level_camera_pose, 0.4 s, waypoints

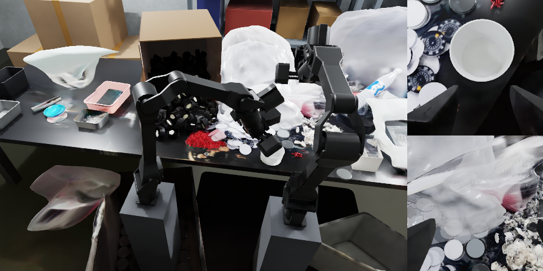R 327 443 798, 13 66 74, 99 -2 -15, 86. L 199 603 665, 41 88 25, 42 7 -91, 42. Camera 714, 0 65 76, 100 0 0
R582611450513566574599498485086 L550651416541588525542507409042

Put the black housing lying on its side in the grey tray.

L522649417538588529549507413042
